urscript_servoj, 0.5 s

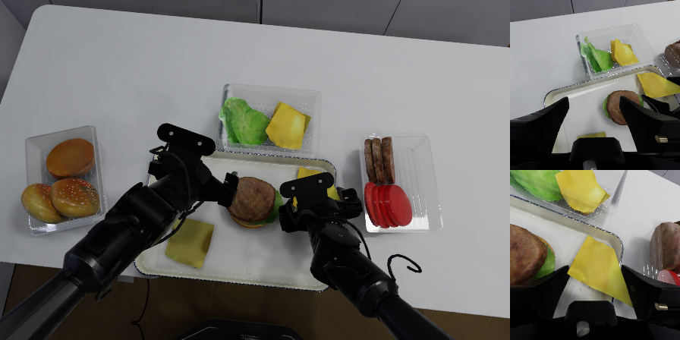R joints 42 103 -56 -50 25 61, 359 -91 31, 59 3 -81, 31 -93 18, 90. L joints -29 89 -62 10 30 -22, 370 111 115, 57 -18 -80, -26 -97 3, 88. Camera 156 11 759, 33 3 -95, 11 -99 1
servoj([0.7278, 1.7985, -0.9736, -0.8778, 0.4411, 1.0632]) # right
rq_move(26) # right
servoj([-0.5118, 1.5588, -1.0801, 0.1670, 0.5290, -0.3880]) # left
rq_move(30) # left

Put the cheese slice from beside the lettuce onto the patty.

rq_move(34) # right
servoj([-0.5995, 1.3976, -0.8048, 0.3535, 0.4587, -0.6323]) # left
rq_move(16) # left
